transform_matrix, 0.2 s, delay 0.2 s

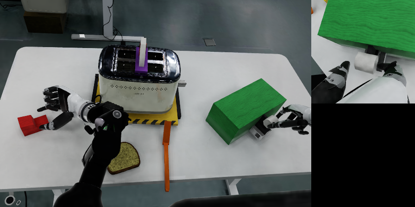R 392 -282 87, 20 54 -82, 65 -70 -30, 45, tips 25 124 186, 28 184 203, 3 129 154, -17 138 147, -37 148 142. L 460 407 52, -20 89 -41, 98 21 -1, 52, tips -29 95 198, -32 179 206, -4 124 152, 14 136 145, 32 148 139. Camera -3 196 690, 62 -16 -77, -11 -99 12
right matrix: 0.731 0.653 0.198 0.392 0.477 -0.697 0.536 -0.282 0.488 -0.298 -0.821 0.087; gripper: 0.045; thumb: 0.025 0.124 0.186; index: 0.028 0.184 0.203; middle: 0.003 0.129 0.154; ring: -0.017 0.138 0.147; little: -0.037 0.148 0.142
left matrix: -0.081 0.977 -0.195 0.460 0.398 0.211 0.893 0.407 0.914 -0.006 -0.406 0.052; gripper: 0.052; thumb: -0.029 0.095 0.198; index: -0.032 0.179 0.206; middle: -0.004 0.124 0.152; ring: 0.014 0.136 0.145; little: 0.032 0.148 0.139

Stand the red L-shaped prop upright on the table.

right matrix: 0.732 0.650 0.205 0.394 0.472 -0.700 0.536 -0.291 0.492 -0.296 -0.819 0.105; gripper: 0.050
left matrix: -0.080 0.978 -0.194 0.459 0.398 0.210 0.893 0.414 0.914 -0.006 -0.406 0.048; gripper: 0.057
